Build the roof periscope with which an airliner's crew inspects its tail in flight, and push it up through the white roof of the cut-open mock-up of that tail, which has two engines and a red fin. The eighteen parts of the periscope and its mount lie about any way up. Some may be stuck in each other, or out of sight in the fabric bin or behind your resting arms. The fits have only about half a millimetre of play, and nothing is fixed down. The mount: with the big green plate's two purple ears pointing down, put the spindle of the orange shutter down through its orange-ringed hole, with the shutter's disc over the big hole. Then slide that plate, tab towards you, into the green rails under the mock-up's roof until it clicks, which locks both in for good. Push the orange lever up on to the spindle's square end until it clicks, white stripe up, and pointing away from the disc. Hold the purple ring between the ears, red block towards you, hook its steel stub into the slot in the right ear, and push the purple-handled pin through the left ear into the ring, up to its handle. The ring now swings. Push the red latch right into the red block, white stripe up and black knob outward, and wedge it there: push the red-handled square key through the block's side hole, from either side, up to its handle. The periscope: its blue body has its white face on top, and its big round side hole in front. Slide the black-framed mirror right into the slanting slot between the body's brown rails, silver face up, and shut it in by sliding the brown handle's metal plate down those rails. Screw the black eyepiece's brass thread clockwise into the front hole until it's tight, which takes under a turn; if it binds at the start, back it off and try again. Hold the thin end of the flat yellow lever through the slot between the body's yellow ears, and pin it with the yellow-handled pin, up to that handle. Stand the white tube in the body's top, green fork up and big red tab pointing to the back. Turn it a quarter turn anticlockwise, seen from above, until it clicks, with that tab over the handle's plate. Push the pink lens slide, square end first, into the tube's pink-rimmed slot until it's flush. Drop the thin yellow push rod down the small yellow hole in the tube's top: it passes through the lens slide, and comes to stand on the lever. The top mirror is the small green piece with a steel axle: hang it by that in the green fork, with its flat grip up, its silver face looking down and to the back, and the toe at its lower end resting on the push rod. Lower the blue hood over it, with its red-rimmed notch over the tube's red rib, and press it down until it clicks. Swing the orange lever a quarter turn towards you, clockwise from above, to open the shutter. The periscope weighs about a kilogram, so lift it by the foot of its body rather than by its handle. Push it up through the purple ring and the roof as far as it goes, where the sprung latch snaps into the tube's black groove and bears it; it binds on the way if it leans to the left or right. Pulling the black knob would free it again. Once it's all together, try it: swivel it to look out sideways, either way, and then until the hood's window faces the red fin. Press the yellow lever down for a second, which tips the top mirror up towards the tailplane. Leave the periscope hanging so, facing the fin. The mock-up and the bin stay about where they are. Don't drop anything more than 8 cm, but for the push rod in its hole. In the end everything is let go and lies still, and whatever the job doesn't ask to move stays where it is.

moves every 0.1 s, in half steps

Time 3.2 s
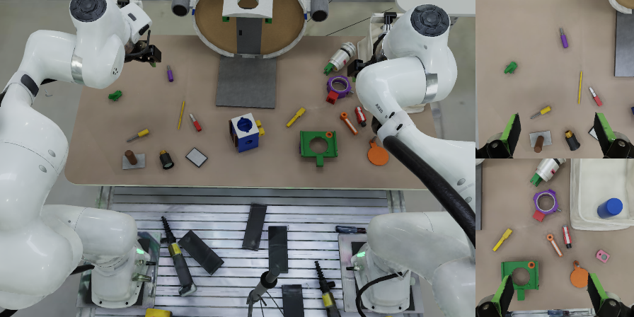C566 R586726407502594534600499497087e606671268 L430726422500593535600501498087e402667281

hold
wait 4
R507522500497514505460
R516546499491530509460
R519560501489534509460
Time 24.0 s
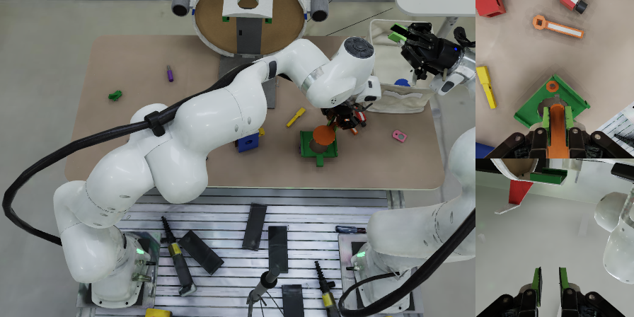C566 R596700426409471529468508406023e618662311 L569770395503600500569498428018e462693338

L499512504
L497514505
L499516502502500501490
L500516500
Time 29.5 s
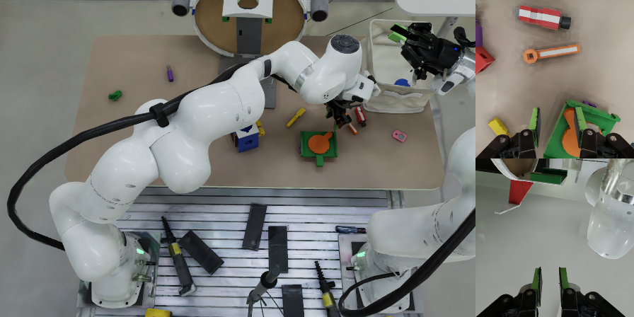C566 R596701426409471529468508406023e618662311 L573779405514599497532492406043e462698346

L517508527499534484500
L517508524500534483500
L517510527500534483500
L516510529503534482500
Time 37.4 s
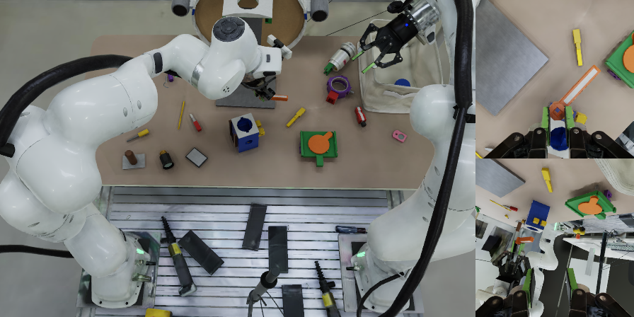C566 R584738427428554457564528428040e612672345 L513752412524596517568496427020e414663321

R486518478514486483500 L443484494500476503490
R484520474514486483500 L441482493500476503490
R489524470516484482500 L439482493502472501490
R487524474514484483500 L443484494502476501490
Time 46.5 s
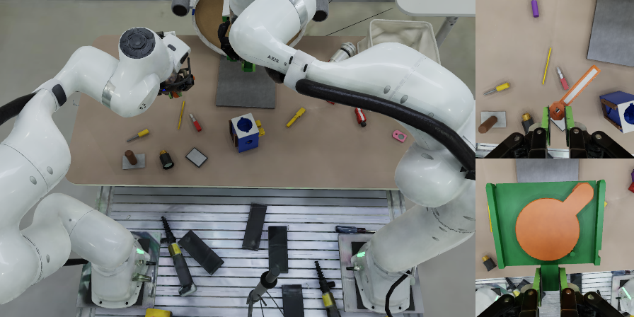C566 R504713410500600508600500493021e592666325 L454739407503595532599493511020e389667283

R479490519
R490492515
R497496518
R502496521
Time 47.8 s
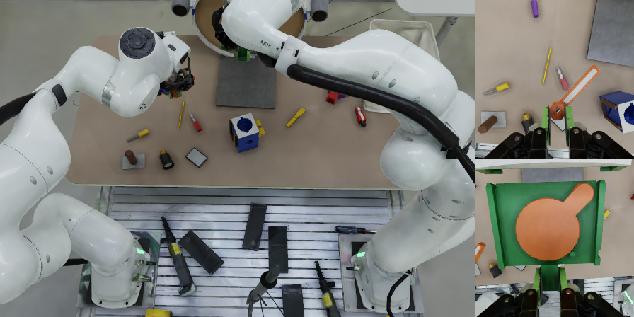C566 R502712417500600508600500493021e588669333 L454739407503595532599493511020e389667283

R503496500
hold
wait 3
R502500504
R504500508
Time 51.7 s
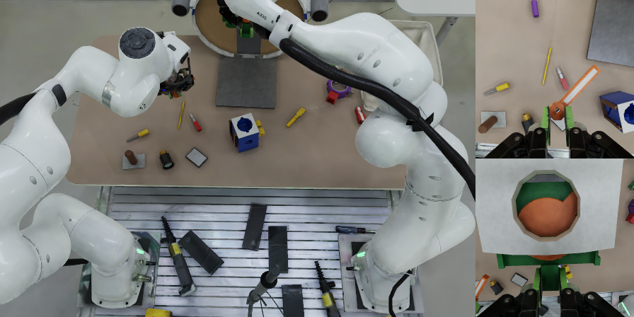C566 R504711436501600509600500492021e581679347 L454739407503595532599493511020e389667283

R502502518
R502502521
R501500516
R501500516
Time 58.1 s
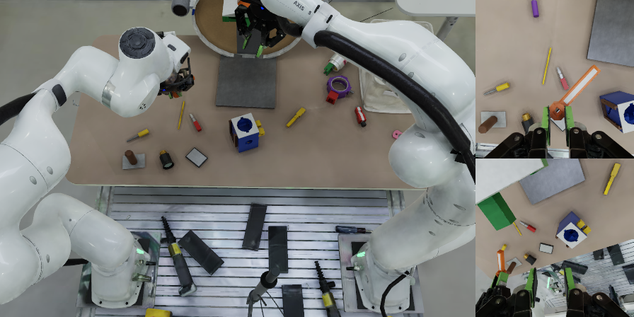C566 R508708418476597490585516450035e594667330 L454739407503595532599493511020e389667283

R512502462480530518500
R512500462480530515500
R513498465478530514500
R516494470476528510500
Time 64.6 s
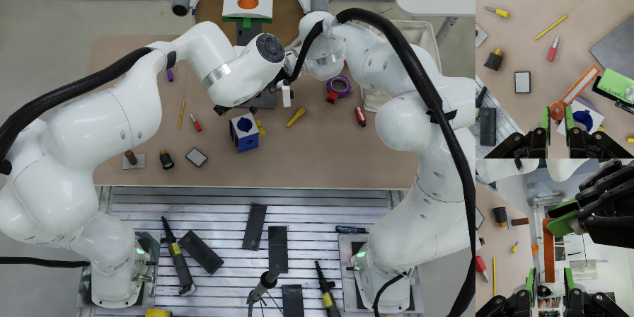C566 R490749414409507460488401510034e595676350 L487747399468593517565509575020e416662314

R492506497502500494500
R484500491502498494500
R487498494
R491502496
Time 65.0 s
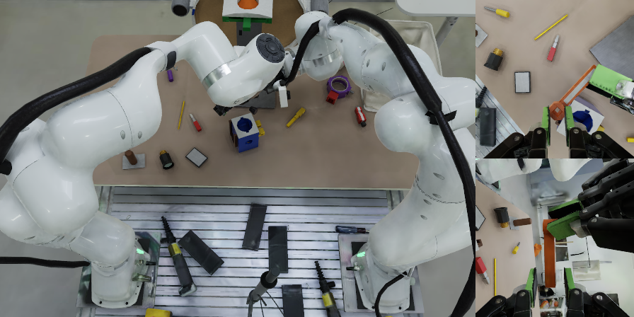C566 R488749413409510459486401509034e594676350 L487747399468593517565509575020e416662314

R492504494
R487502494
R491500496
hold
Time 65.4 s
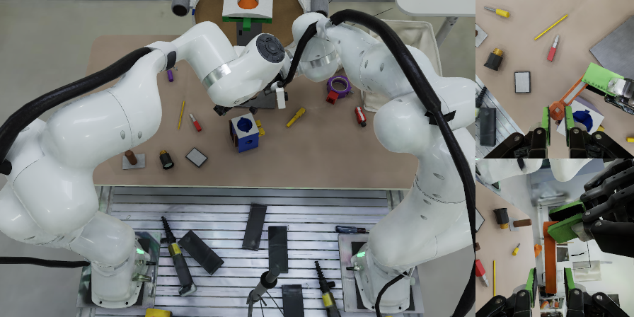C566 R486750412409510459485401509034e593676350 L487747399468593517565509575020e416662314

hold
hold
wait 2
R500500500500500497465
R500500500500500497465
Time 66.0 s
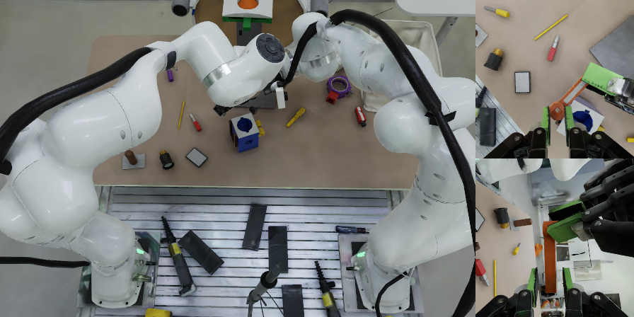C566 R486750412409510459485402509031e593676349 L487747399468593517565509575020e416662314

R500500500501500498468
R500502500500500500478
R500502500500500500486
R500502500500500500486
R500502500500500500486
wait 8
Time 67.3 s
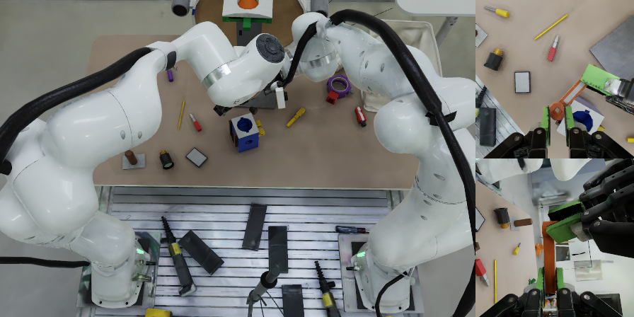C566 R486750412409511460484402509014e593676349 L487747399468593517565509575020e416662314

L500498500500500500514
L500498500500500500511
L500498500500500500511
R500494500
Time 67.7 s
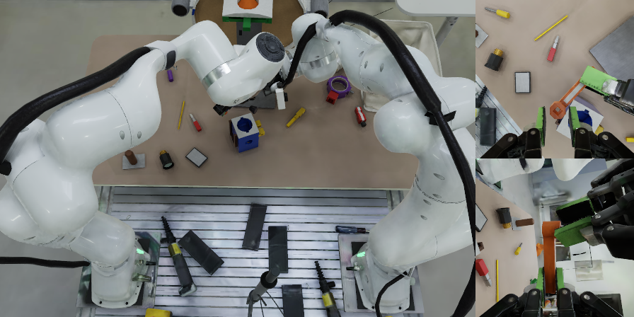C566 R486751412409511459484402508014e593676350 L487747399468593517565509576031e415662314

R500492500 L500504500
R500496500
hold
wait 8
L509474494
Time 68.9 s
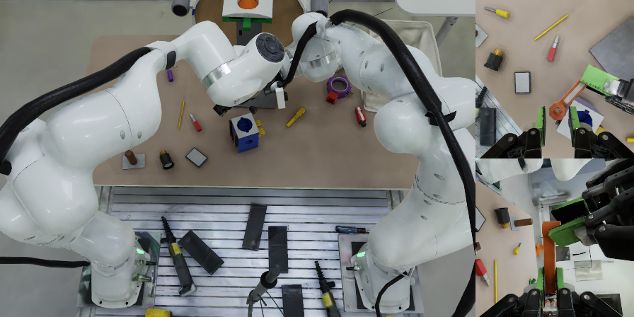C566 R486750412409511459484402509014e594676349 L488747399468593517565508575031e416662314

L520446490
R518484520503508500490 L523450485507504505540
R533470540506516502490 L518476486511506508540
R544460551509520501490 L516500487516508509540
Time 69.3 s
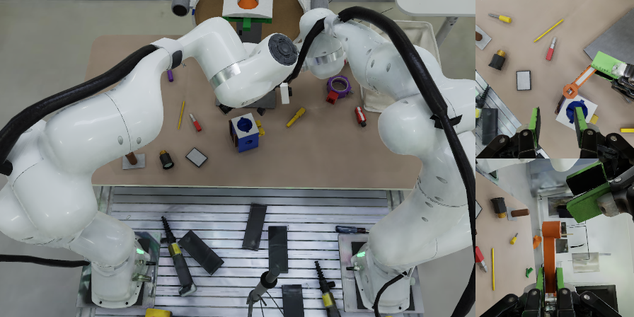C566 R490746418406511467486401507014e595674347 L492739396465591524567507573048e416662313

R526478526504510501490 L511498495511504505540
R520490531501514498490 L506508495513506506534
R528492547500520497490 L506522492517510510525
R540484561501526496490 L512530486521512512516
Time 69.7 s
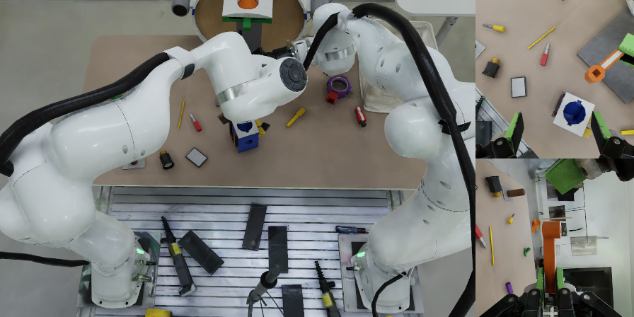C566 R497742427403513479485401508014e598672344 L494742395462586535572503570085e417662312

R541486553498524496490 L514526480522512513506
R534498556495528497490 L514524483525514513500
R528502547495524497490 L516524482522512511500
R536494543498524499490 L516524474522510511500
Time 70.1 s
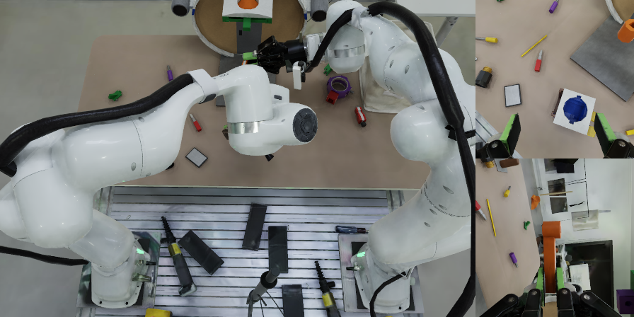C566 R504741438401515496485402513014e600670341 L497747390459575551578499563088e418662310

R542486545502526501490 L519520474521512512500
R543488540503524502490 L519522470521512512500
R535492544502520504490 L516520470520510510500
R528492557501522506490 L513518478520510510500
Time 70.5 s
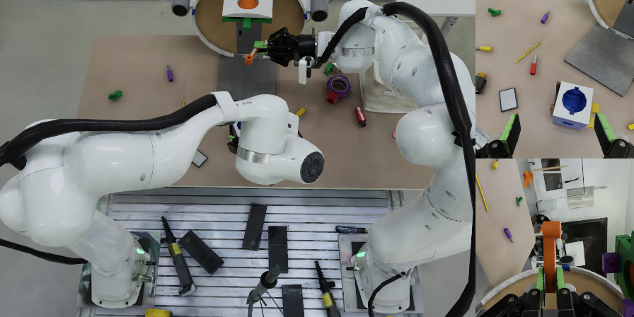C566 R512738448402512513490402515014e601669338 L501751385459564565583498555088e421663312

R531490566503524507490 L518522471521510512500
R527488566504522505490 L515526479521510512500
R523486568503522502490 L514524490521510512500
R522484569502524501490 L512526496522512511500
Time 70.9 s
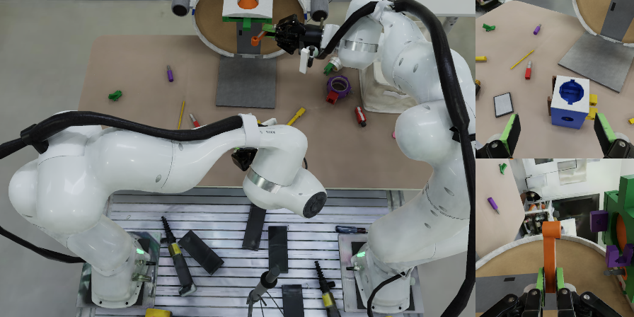C566 R519735461405509530495401514014e601669339 L504757381459550576588498548088e426665318

R523480561502524497490 L509530504523512512500
R521476547503524492490 L504530512522512511500
R516474536503520492490 L500530520517510510500
R509482521501514496490 L502518514511506505500
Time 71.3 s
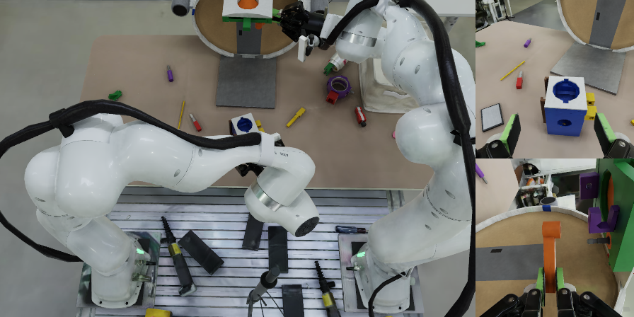C566 R523730471411511544494401513014e601669338 L505763383463537585591499541088e432668325

R505488513500508497490 L502512511512506504500
R505488511501506498490 L501510513511506505500
R501482508 L497518515511506505500
R503488507500504497490 L501514513509504504500
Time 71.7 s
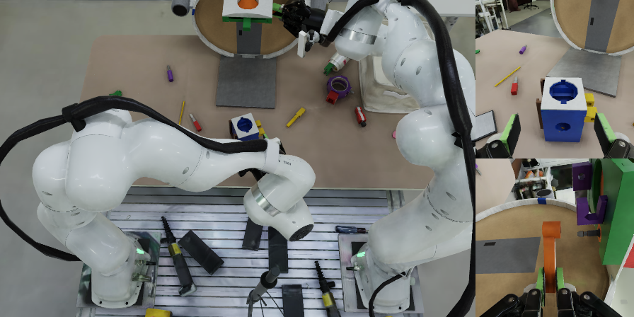C566 R524728473413512548494401513014e601668337 L504766386465529589593500537088e435670328

R503490507 L502508511509504504500
R502490504500504497490 L501508508508504503500
R500490503 L499510509508504503500
R502492504501504498490 L497508510508504503500
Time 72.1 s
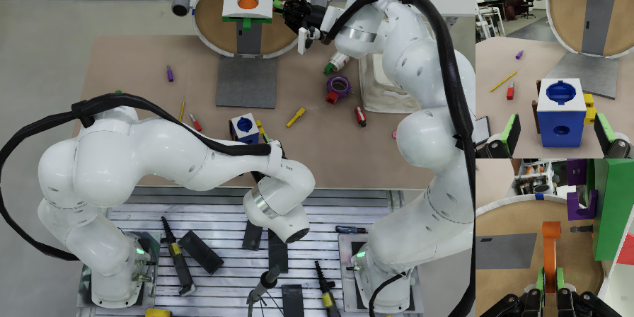C566 R525726474414513550493401514014e601668336 L504768387467524591594501534088e438671330

R500494503 L501504506
hold
L502496501
hold
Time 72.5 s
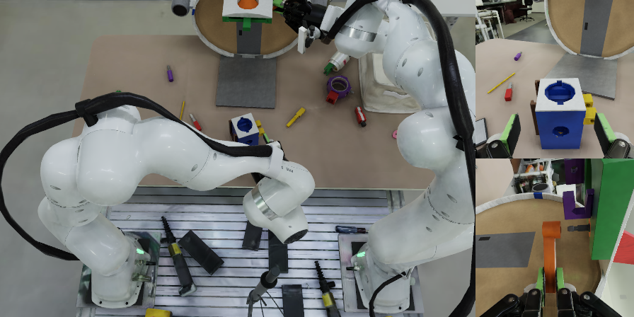C566 R525725474415513551493401513014e601668336 L505769388467523592594500534088e439672331

hold
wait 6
R499496502
R500492500503500502490
R500490500
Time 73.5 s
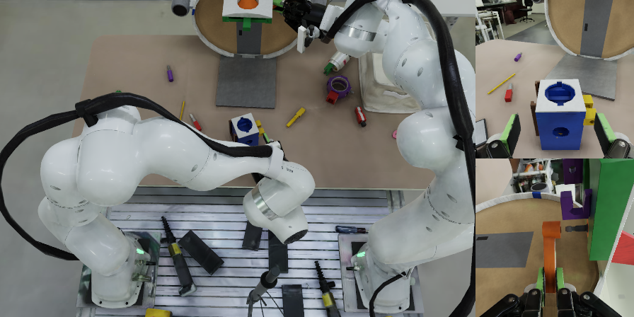C566 R525724474415512551493401512014e601668336 L505769388467523592594500534088e439672331

R500492497
R501490498
R502488497
R502488497
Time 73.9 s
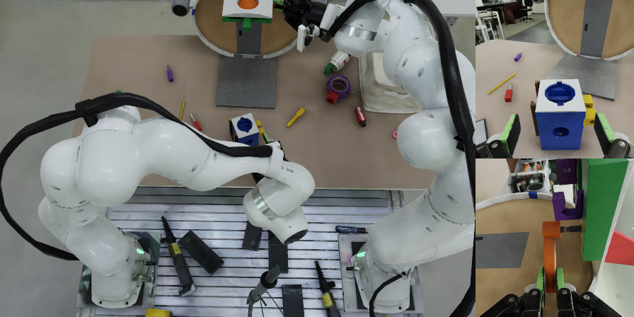C566 R525722474415511551494401511014e601668335 L505769388467523592594500534088e439672331

R502488497
R501484498
R501484498
R501488498
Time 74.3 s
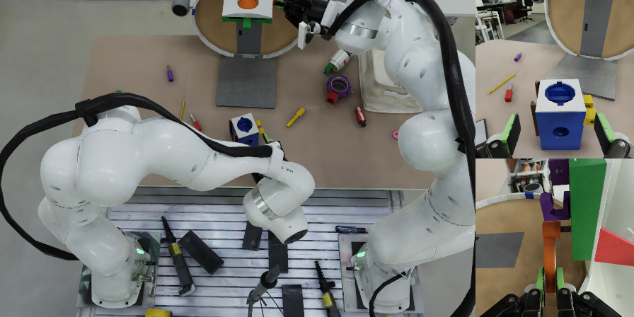C566 R525720474415511551494401511014e601667335 L505769388467523592594500534088e439672331

R501488498
R501486498
R501486498
R501482498
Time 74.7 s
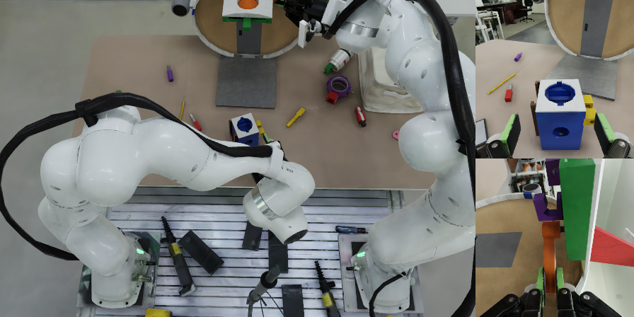C566 R525718474415512551493401512014e601667334 L505769388467522592594500534088e439672331

R500480497
R501482498
R501492498
R500494497
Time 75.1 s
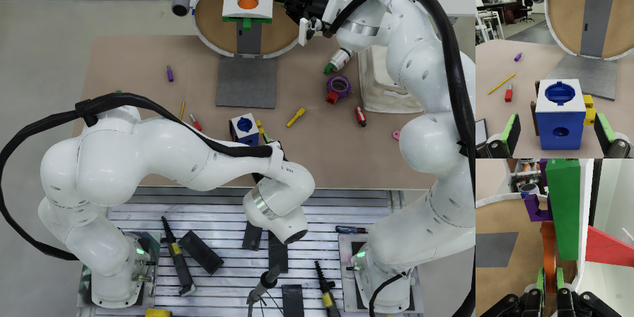C566 R525716474415512551493401512014e601667333 L505769388467523592594500534088e439672331

R500494497
R500494497
R498494499
R498494499
R498494499
R500500500
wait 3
R500504500
R500506500
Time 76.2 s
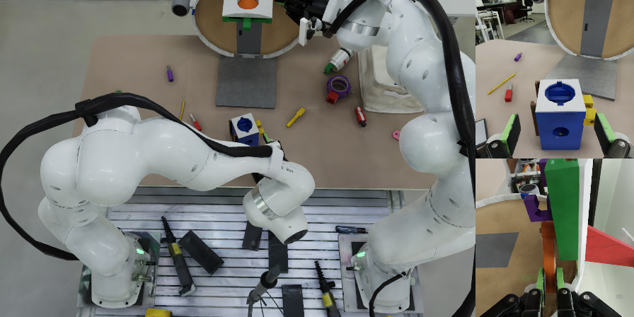C566 R525716474415512551494401512014e601667333 L505769388467523592594500534088e439672331

R500510500
R500512500
R500512500
R500512500
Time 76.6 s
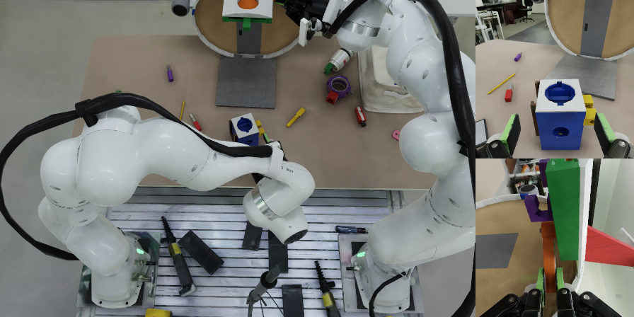C566 R525717474414511551494401512014e601667333 L505769388467523592594500534088e439672331

R502512501
R502512501
R500510503
R502508501
R502506501
R502506501
R500506500
R500506500
R500502500
R500500500
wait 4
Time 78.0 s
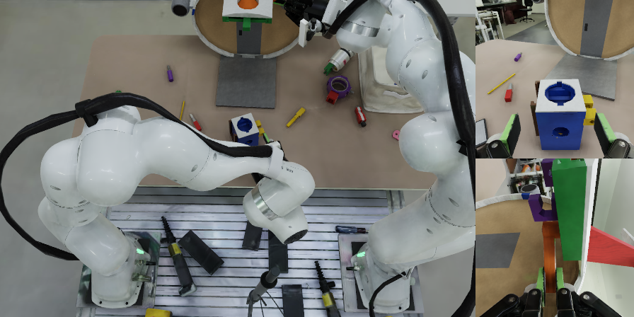C566 R525717474415511551494401511013e601667334 L505769388467523592594500534088e439672331

R500500500500500500514
R500500500500500500509
R500500500500500500509
R498494499
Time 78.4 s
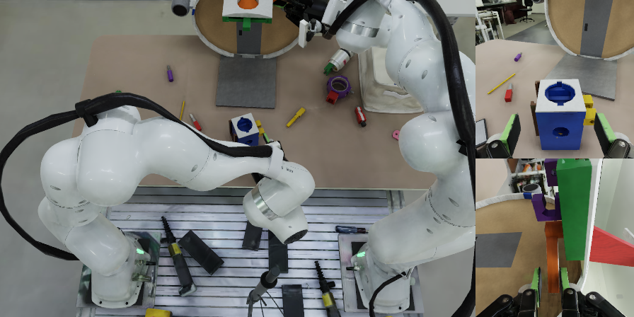C566 R525718474415512551493401512023e601667334 L505769388467523592594500534088e439672331

R500494500
hold
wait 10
L495504514
L491506526
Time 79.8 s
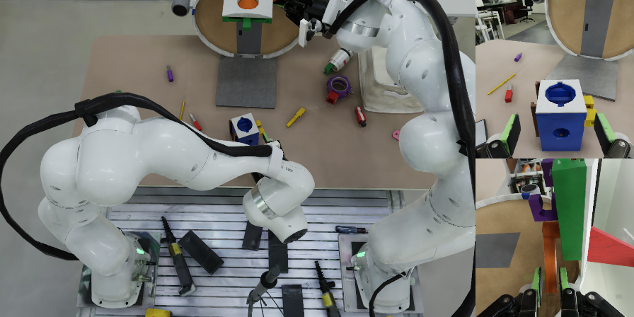C566 R525717474415511551494401512022e601667334 L504769388467522592594500534088e438672331

L491506530
L496502517
L497500510
L498502513
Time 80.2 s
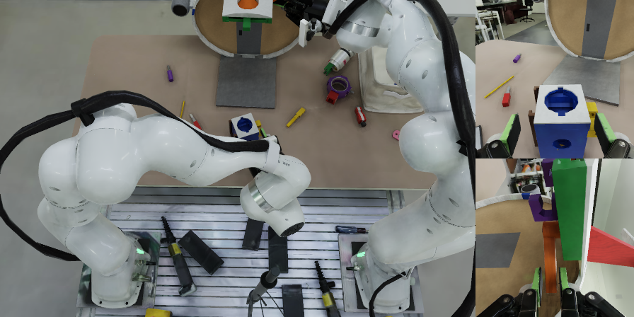C566 R525717474415511551494401512022e601667334 L502770393467523592594500534088e437672331

L496504517
L499504512
L499502509
L499502512
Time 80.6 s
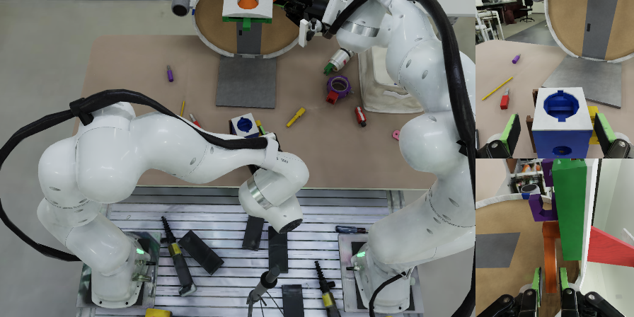C566 R525717474415511551494401512022e601667334 L502770395467523592594500534088e437672332

L497504515
L499502509
hold
hold
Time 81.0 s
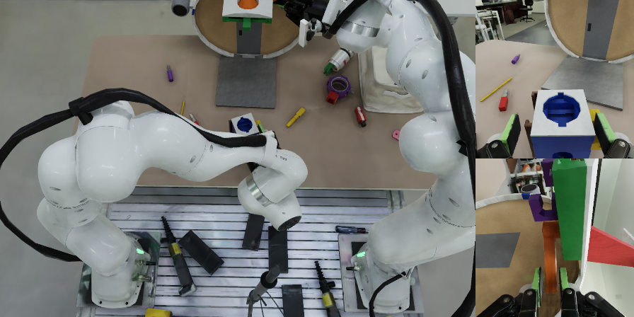C566 R525717474415511551494401512022e601667334 L501771397467523592594500534088e437672332

hold
hold
L502500501500502500460
L500500500500500500460
L500500500500500500460
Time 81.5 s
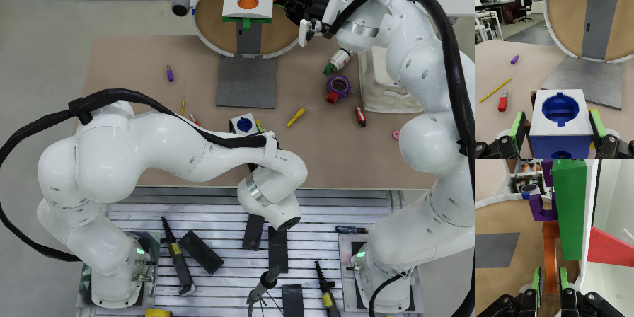C566 R525717474415511551494401512022e601667334 L501771397468523592594500533076e437672332

L500500500500500500460
L500500500500500500460
L500500500500500500460
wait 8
R518498488 L498494503488502496490
